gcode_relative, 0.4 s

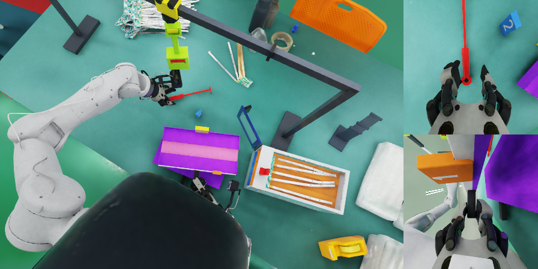R 221 32 112, 42 91 0, 0 0 -100, 19. L 464 306 49, 35 -38 -85, -72 -69 1, 45. Camera 198 -7 982, 20 12 -97, 52 -85 0

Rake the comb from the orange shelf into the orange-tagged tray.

T1 G91 G1 X2.9 Y-16.2 Z1.8 A-0.4 B0.0 C-5.4 S0.0
T2 G91 G1 X13.2 Y3.5 Z-26.7
